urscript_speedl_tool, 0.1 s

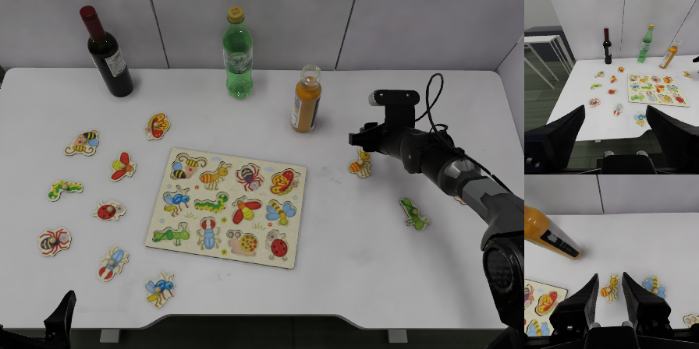R 232 747 455, -12 77 62, 99 9 8, 38. L -308 609 105, 3 54 84, 100 2 -5, 99. Camera 847, 1 90 43, 100 -1 0

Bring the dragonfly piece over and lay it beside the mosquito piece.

speedl(in_tool([-0.015, 0.106, 0.010, -0.19, -0.56, 0.26]), a=5) # right
rq_move(184) # right
speedl(in_tool([0.000, 0.000, 0.000, 0.00, 0.00, 0.00]), a=5) # left
rq_move(0) # left
